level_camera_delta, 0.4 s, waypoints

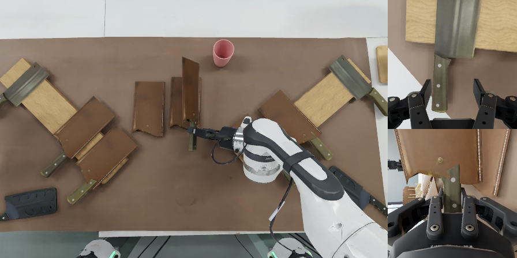R -5 772 88, -87 43 24, 46 88 8, 32. L -766 748 191, 12 99 10, 79 -4 -61, 63. Camera 860, 0 99 12, 100 0 0

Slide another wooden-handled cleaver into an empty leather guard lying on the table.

R501492496501500501469 L469508499500502504499
